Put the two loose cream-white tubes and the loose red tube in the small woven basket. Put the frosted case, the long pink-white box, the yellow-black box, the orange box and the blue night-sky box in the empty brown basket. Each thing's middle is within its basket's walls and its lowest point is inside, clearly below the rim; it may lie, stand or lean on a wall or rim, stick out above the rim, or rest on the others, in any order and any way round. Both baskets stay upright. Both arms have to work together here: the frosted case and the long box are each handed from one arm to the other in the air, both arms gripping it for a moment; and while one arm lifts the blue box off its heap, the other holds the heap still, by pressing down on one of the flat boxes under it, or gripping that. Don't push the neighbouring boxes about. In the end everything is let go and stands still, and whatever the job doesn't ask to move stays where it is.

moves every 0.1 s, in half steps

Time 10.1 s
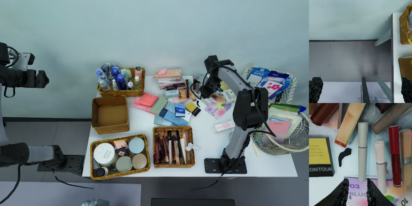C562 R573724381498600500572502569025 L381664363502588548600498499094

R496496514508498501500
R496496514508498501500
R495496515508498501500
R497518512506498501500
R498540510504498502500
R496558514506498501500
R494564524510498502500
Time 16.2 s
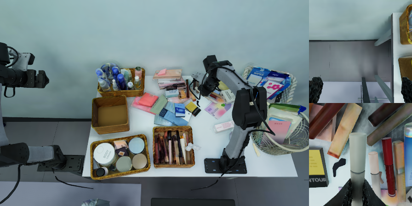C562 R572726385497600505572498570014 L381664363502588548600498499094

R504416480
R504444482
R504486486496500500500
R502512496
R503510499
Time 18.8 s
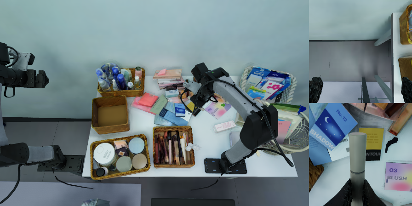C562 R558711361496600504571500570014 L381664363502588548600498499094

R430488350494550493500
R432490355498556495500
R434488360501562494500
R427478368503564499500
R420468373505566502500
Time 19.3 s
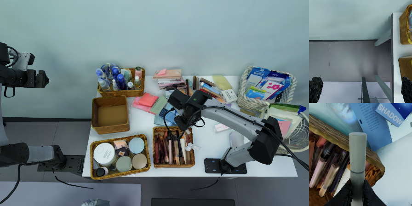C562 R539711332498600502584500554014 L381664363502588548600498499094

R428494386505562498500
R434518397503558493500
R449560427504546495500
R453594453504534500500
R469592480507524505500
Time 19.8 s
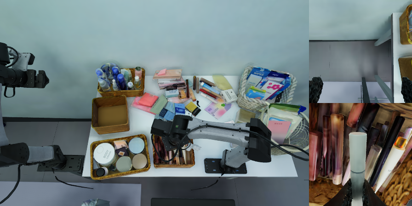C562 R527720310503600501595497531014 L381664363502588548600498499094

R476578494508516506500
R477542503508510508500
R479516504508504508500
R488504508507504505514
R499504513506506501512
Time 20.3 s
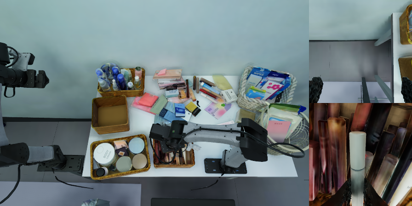C562 R524727310499600503596500527017 L381664363502588548600498499094

R511456516504502500508
R520408515506496501500
R538372532501490503500
R555352544495482507500
R591396577495470502500
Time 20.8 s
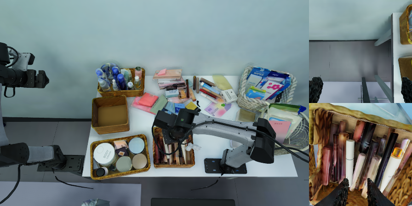C562 R524713317493600504596505526025 L381664363502588548600498499094

R612446593495458496500
R611480616503446497500
R594490630512438503500
R590502633510432502500
R588512634506430501500
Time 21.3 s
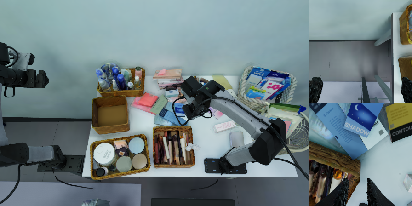C562 R549708346494600505590503543025 L381664363502588548600498499094

R590512624498430499500
R591504616496430500500
R590492620500430504500
R589488622502430505500
R580510602499438506500
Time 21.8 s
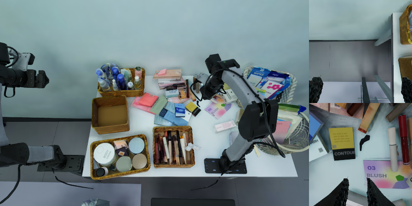C562 R569711372495600503576502565025 L381664363502588548600498499094

R571532581498446505500
R548554556502458505500
R531562555513468506500
R508550532512478507500
R497544503502484505500
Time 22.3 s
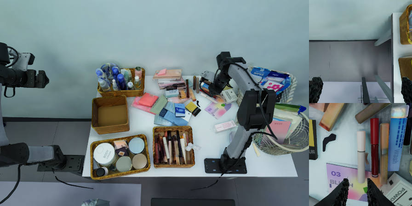C562 R583721384494600504561501579025 L381664363502588548600498499094

R500530496498494499500
R510518498497502492500
R508510501499502493500
R506508501498502495500
R503508499
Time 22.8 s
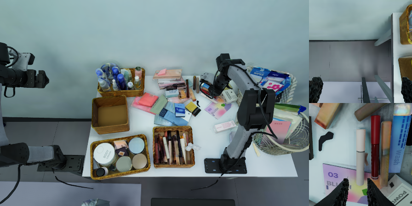C562 R583723384495600504560500580025 L381664363502588548600498499094

R501508498
R501508498
R501508498
R501508498
R501508498
R501504498
hold
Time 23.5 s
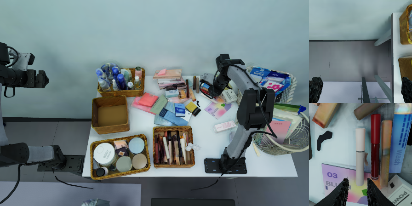C562 R584723384496600503560500580025 L381664363502588548600498499094

hold
R500528500
R500556500498498499500
R498570499
R498570504
R498550510
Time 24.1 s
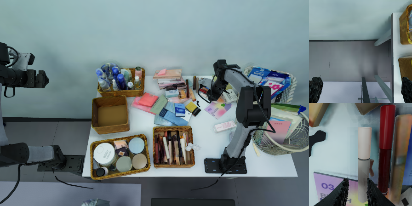C562 R584733382496600500560502580025 L381664363502588548600498499094

R497538512507498499500
R497530512506498501500
R497530507
R496520505
R497518503
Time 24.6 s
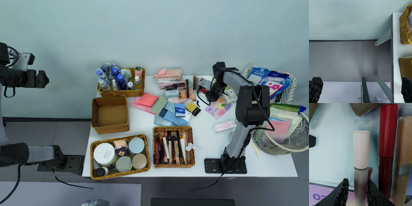C562 R584737383497600502560501580025 L381664363502588548600498499094

R497518503500498500494
R497518503500498500494
R496518500500498500488
R495518498497498501489
R493518495497498501491
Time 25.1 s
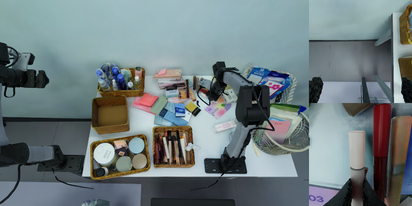C562 R585737384498600504560498580014 L381664363502588548600498499094

R492518494497498503492
R492518494497498503495
R492518492497498503495
R492474494498498504504
R492430494500498504500
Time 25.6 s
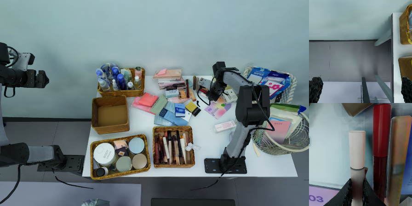C562 R585737384498600503560498580014 L381664363502588548600498499094

R491402496
R491376496
R491372492
R493378482
R493412475
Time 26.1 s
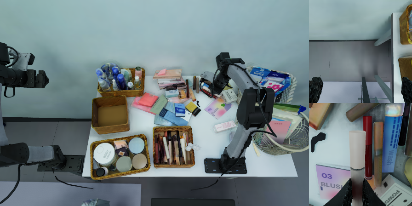C562 R584723386498600506560497580014 L381664363502588548600498499094

R493442475
R495484482
R494510493497498503500
R495510496
R495506498
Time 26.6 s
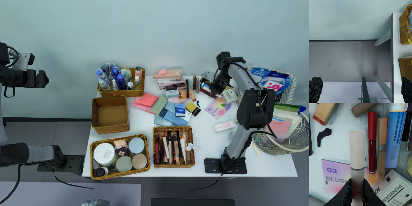C562 R585721384498600503560499580014 L381664363502588548600498499094

R494504499
R494502499
R495502498
R495502498
R495502498
R495502498
R495502498
R495502498
R494500499
R494500499
R494500499
R477476464497498501500
R461452429496494500500
R441434391496500500500
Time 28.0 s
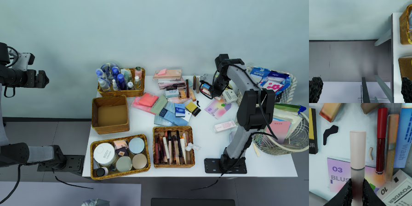C562 R582721379498600500559501581014 L381664363502588548600498499094

R424414369500506500500
R417426355503522499500
R420450347499538497500
R424474345497552497500
R428484349497564497500
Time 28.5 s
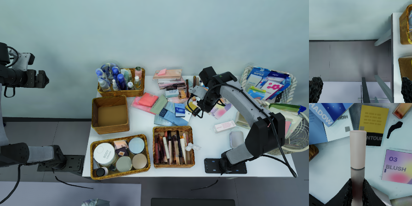C562 R563712352498600501566500575014 L381664363502588548600498499094

R432486355500570496500
R436486361502574496500
R439486369504576495500
R444488373504578495500
R450500384505574493500
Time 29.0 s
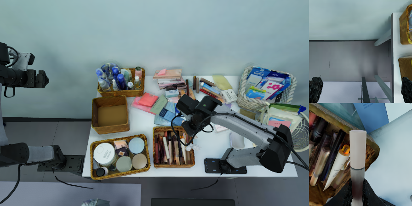C562 R546711324499600501586500552014 L381664363502588548600498499094

R456514396507570494500
R457550429508556497500
R448582460510542502500
R458588492511530505500
R465574506511520509500
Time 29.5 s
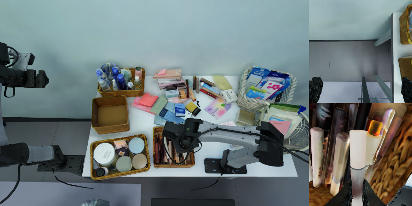C562 R539725309505600500595495530014 L381664363502588548600498499094

R470534513512512512500
R477510512510508511500
R492504514509508504514
R499502517508508501508
R506454520507502503500
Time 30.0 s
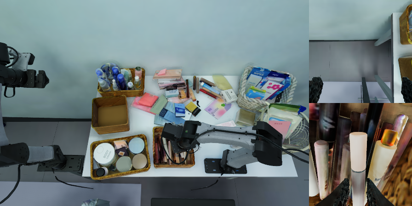C562 R536728310500600502596499526024 L381664363502588548600498499094

R513406521507496503500
R535370546511488500500
R553350564512482498500
R591394596515468487500
R616440614516456474500
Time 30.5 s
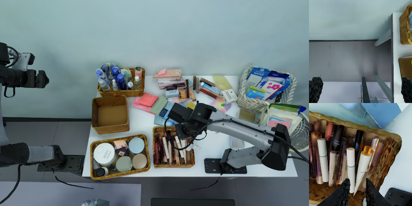C562 R538710321495600506596503527022 L381664363502588548600498499094

R617480636520444469500
R599492654523436473500
R591492662525430474500
R586486668526428474500
R587478671527428477500
